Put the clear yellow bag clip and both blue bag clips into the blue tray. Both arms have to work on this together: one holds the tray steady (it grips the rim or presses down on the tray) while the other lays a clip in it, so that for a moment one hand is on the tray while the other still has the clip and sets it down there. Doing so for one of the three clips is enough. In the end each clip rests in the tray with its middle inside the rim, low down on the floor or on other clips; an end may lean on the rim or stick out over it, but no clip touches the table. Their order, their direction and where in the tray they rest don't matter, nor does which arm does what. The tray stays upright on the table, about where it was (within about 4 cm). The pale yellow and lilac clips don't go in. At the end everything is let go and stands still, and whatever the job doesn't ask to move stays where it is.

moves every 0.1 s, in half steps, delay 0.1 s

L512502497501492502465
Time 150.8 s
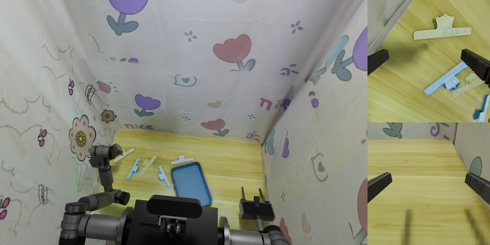C557 R605810343506541591600501493092e607768201 L407803380500596529582483554093e418788324

L521506493501482506466
L565522483501456517476
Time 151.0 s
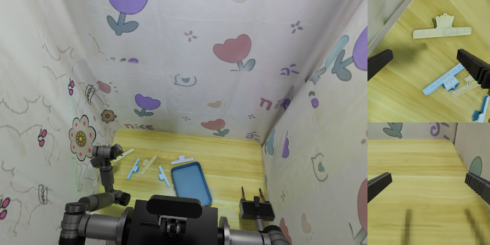C557 R605810343506541591600500493092e607768201 L409804380498595530580484557076e420789323

L603534476500434526489
L612542472497432528495
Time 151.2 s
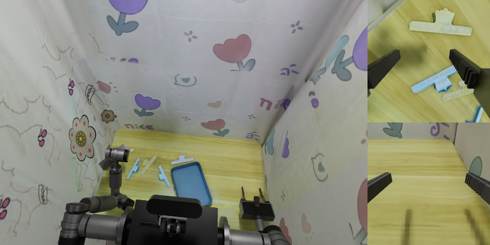C557 R605810343506541591600500493092e607768201 L417806379485595529568489572062e428789319

L604544473493436525500
L566530481496460515500
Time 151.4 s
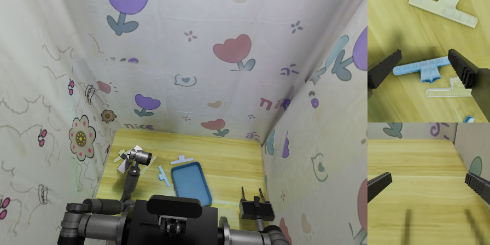C557 R605810343506541591600500493092e607768201 L429811376469593521548496588060e440788314

L531514491497482508500
L507506495497490503500
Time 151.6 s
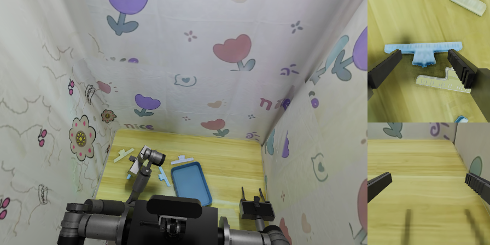C557 R605810343506541591600500493092e607768201 L435813374463592516538499592059e446785312

hold
hold
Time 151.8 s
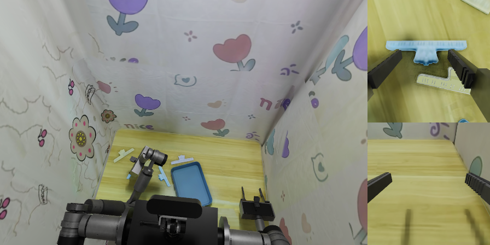C557 R605810343506541591600500493092e607768201 L436814373462591514536501593059e447785311

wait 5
L502514499501500502506
L504528500501500502506
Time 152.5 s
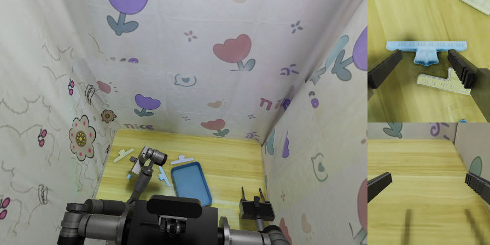C557 R605810343506541591600500493092e607768201 L436815374462591514535500594060e447785311

L502540499
L501542497e476518489
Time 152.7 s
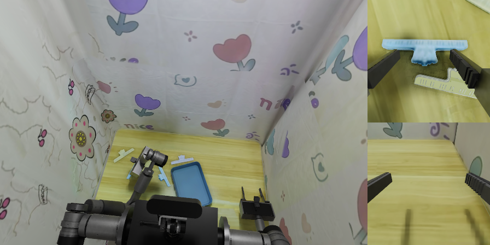C557 R605810343506541591600500493092e607768201 L437817374461591515535500594064e447786310

L501532497500500500492e474516496
L499520498500500500492
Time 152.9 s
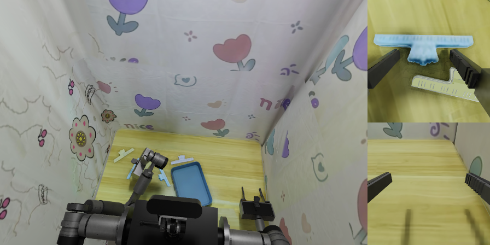C557 R605810343506541591600500493092e607768201 L437821374462591515535500594062e445788309

L500510500500500500460
L500504500500500500460
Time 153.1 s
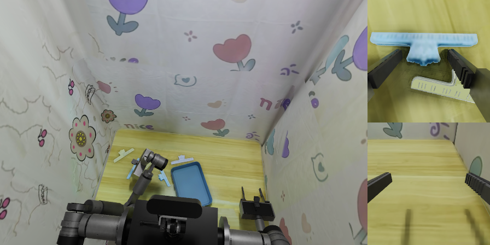C557 R605810343506541591600500493092e607768201 L437823374462591515535500594053e444788309

L500502500500500500460
L500500500500500500465e489504505
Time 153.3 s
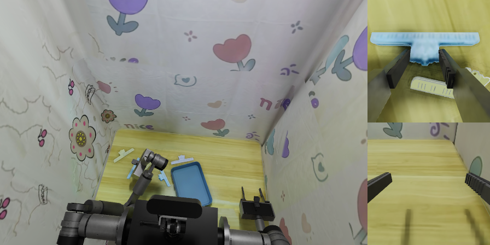C557 R605810343506541591600500493092e607768201 L437823374462591515535500594035e443788309

L500500500500500500465e492502506
L498502501500500500465
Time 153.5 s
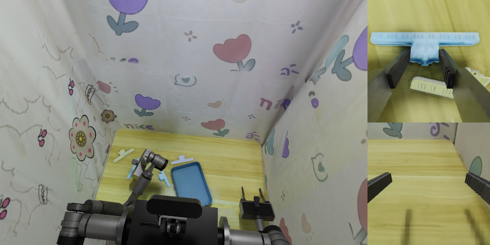C557 R605810343506541591600500493092e607768201 L437823374461591515535499594035e443789309

hold
hold
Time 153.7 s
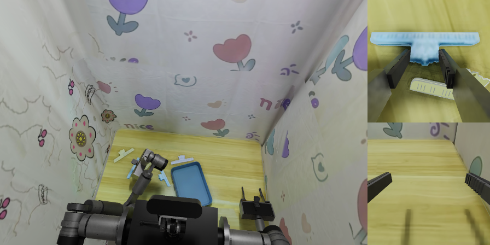C557 R605810343506541591600500493092e607768201 L436823374461591515535499594035e443789309

hold
L501480497
L499462498
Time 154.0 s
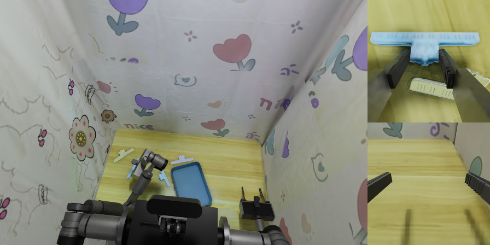C557 R605810343506541591600500493092e607768201 L436823373461591514534500594035e443788310

L508452499500506500490
L517446499500514500490
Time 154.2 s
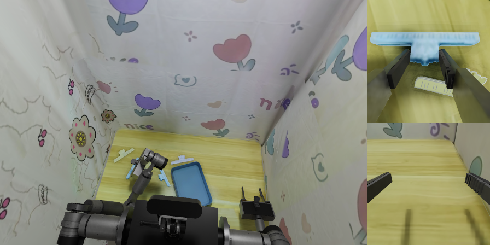C557 R605810343506541591600500493092e607768201 L436819373461591514535500594035e443788311

L548458495500538500490
L577470493500560500490
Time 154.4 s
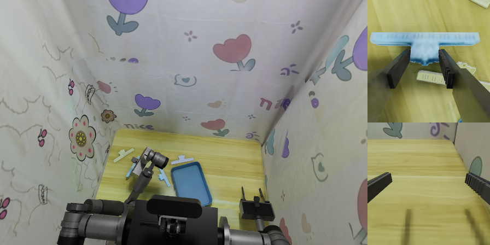C557 R605810343506541591600500493092e607768201 L439814373462591518544500590035e444787312

L596484485500576500490e490512491
L604492484500582500490e483514492
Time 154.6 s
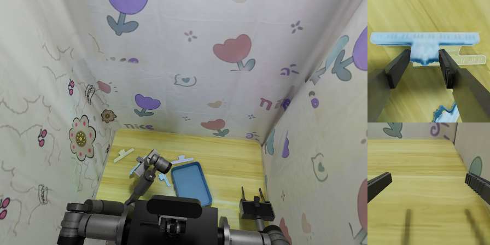C557 R605810343506541591600500493092e607768201 L452810372471591530570499571035e444787311

L603498482498584501490
L606498483500584500490
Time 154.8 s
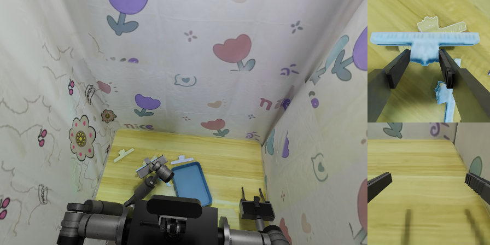C557 R605810343506541591600500493092e607768201 L460810371478591535585500553035e443788310

L606500483500584500490
L605502481498584501490
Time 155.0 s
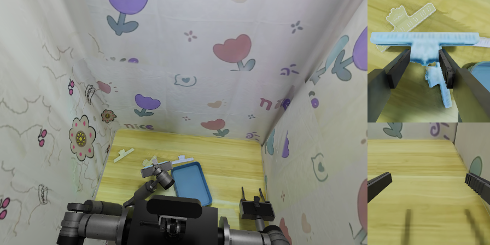C557 R605810343506541591600500493092e607768201 L472809369491591540597499523035e442789310

L605502481498582501490e501500502
L605504481500582500490e505496502
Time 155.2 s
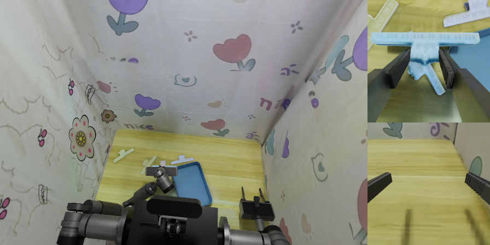C557 R605810343506541591600500493092e607768201 L483810368503591541600500492035e442789310

L607506480500582500490
L604506479500584500490
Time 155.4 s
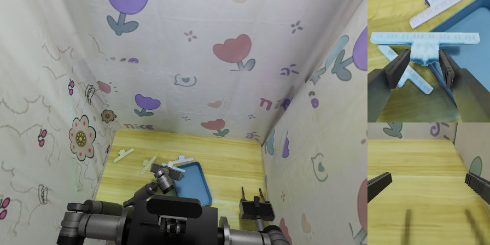C557 R605810343506541591600500493092e607768201 L498810365520591537589499455035e442788312

L602506480500584500490
L601508481499582503490e516474532
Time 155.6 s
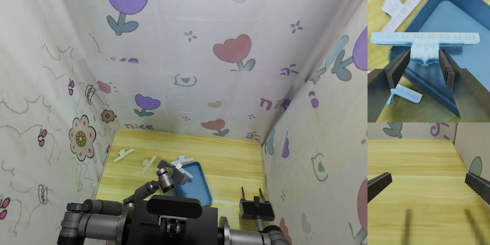C557 R605810343506541591600500493092e607768201 L507810364528591531575499434035e442787314

L588508482499570503490e524470527
L577504482498560501490
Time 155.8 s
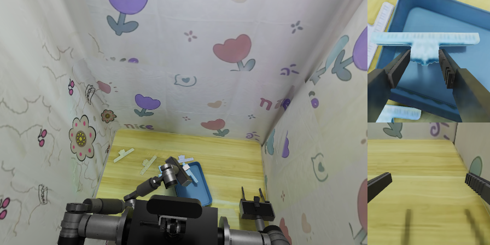C557 R605810343506541591600500493092e607768201 L517811362535591522553500415035e444784318

L543504488498536501490
L519502494500516500490
